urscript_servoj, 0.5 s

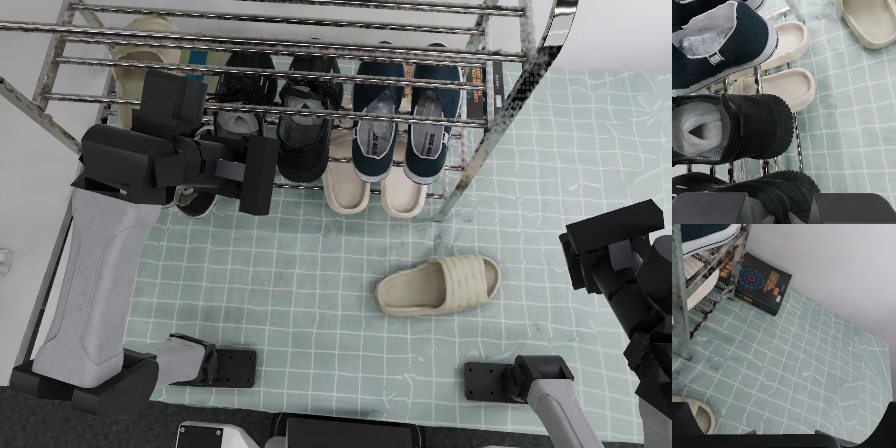R joints 3 44 67 -59 4 -27, 204 -323 282, 81 -2 -59, 26 -88 40, 49. L joints -13 84 103 -83 22 85, 299 209 299, 32 -47 -83, -90 13 -42, 9. Camera 23 48 915, 30 1 -96, 5 -100 0
servoj([0.0503, 0.7627, 1.1707, -1.0367, 0.0656, -0.4734]) # right
rq_move(87) # right
servoj([-0.2315, 1.4685, 1.8059, -1.4425, 0.3900, 1.4887]) # left
rq_move(225) # left

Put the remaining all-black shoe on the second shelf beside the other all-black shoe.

rq_move(86) # right
servoj([-0.2333, 1.5367, 1.9054, -1.4124, 0.4601, 1.4674]) # left
rq_move(255) # left
